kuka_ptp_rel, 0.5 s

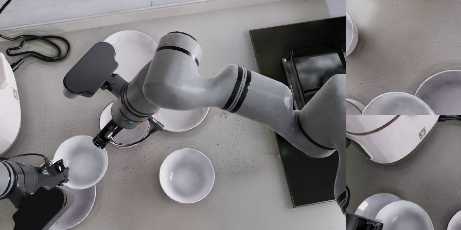R joints 87 105 -112 -61 -107 -81 198, 353 122 156, 5 40 -92, 70 -67 -25, 26. L joints -49 -44 149 111 84 47 -82, 292 223 101, 13 -23 -96, -48 84 -27, 2. Camera 119 31 938, 31 -5 -95, -16 -99 0

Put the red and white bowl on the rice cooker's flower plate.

R: PTP_REL {A1 -11.90, A2 -6.30, A3 -6.26, A4 -19.88, A5 -5.32, A6 -0.46, A7 -5.84}
R: GRIP(26.4)
L: PTP_REL {A1 13.42, A2 5.57, A3 0.37, A4 -0.09, A5 -2.92, A6 -6.92, A7 15.16}
L: GRIP(0.0)
